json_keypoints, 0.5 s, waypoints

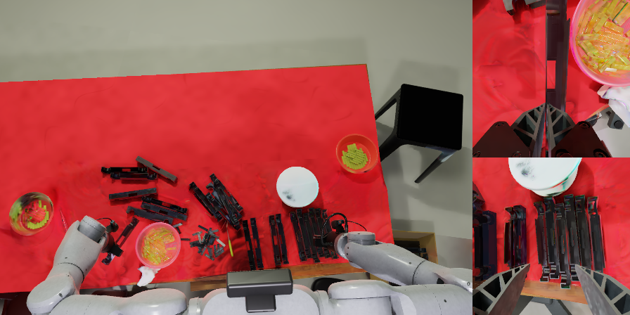R 218 -262 156, 26 24 -94, 2 -97 -24, 50. L 233 495 117, -2 3 -100, -56 -83 -1, 1. Camera 49 30 1524, 34 0 -94, -6 -100 -1
{"right": {"points": [186.8, -290.0, 268.8, 217.3, -227.5, 164.9, 218.4, -295.6, 148.0]}, "left": {"points": [235.5, 491.3, 237.0, 227.3, 485.7, 116.9, 239.5, 503.4, 117.2]}}

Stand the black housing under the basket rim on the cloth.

{"right": {"points": [186.8, -290.1, 268.6, 217.3, -227.5, 164.8, 218.5, -295.7, 147.8]}, "left": {"points": [301.1, 327.3, 222.5, 316.5, 321.5, 103.2, 321.5, 340.8, 104.5]}}
